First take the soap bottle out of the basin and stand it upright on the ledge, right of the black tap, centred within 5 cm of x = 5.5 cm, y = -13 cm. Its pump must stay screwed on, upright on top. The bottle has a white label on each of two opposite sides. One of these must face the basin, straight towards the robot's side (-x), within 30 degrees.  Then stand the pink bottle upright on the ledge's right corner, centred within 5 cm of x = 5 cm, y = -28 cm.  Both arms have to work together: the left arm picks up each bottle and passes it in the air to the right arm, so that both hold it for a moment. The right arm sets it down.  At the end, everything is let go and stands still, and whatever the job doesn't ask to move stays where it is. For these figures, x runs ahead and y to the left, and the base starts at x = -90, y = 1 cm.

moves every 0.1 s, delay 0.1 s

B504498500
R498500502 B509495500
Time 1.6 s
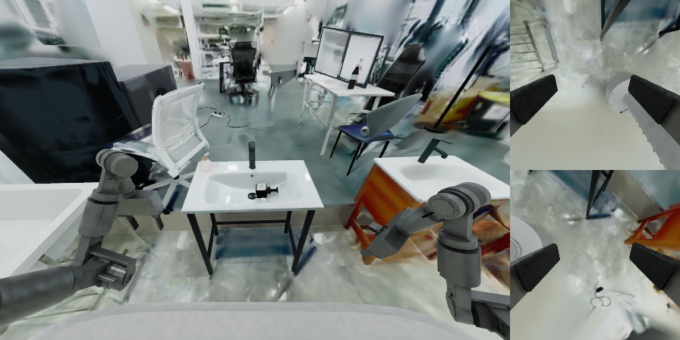C538 R608654336500597525578484560094e639639284 L393652352502600497600498498094e382631306 E500537

R498500502 B513493500
B516491500
B517491500
B517491500
B517491500
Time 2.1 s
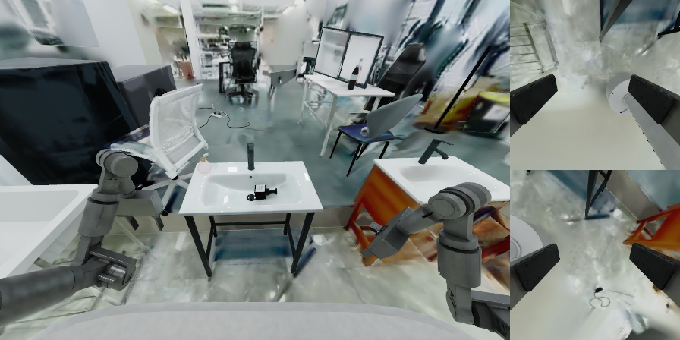C538 R610654337500597525578484560094e641639285 L396652353502600497600498498094e384631307 E500537

B517491500
B517490500
B517490500
B517490500
B517491500
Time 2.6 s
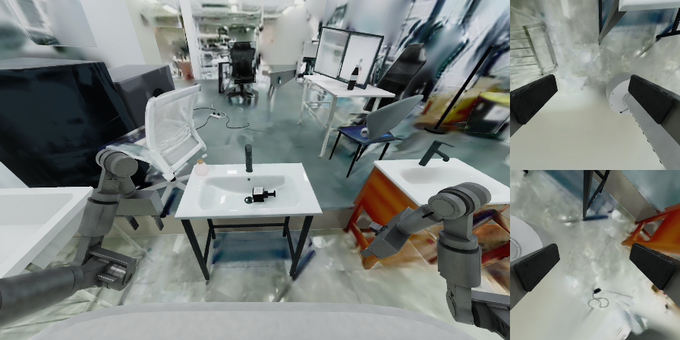C537 R609654336500597525579484560094e640639284 L395651353502600497600498498094e383630308 E500537

B517491500
B517491500
B517491500
B517491500
B517490500
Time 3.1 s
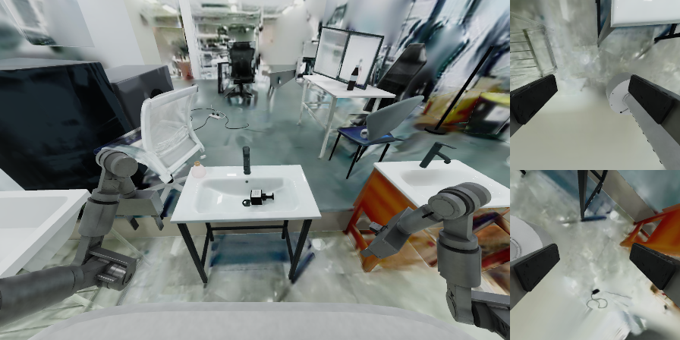C537 R607653336500597525578484561094e638638284 L393650350502600497600498499094e382629304 E500537

B517490500
B517490500
B517491500
B517491500
B517491500
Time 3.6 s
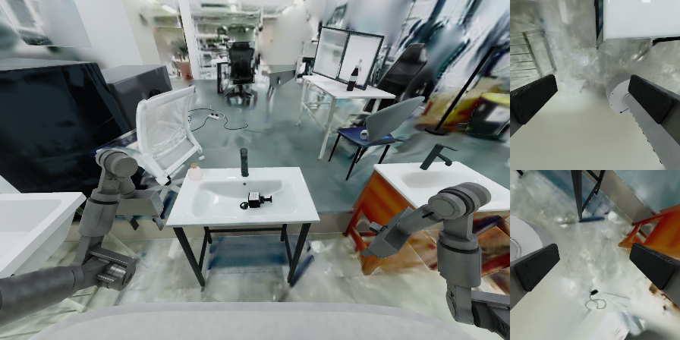C538 R609654337500597525578484560094e640639285 L395651353502600497600498498094e384630307 E500537

B517491500
B517490500
B517490500
B517490500
B517491500
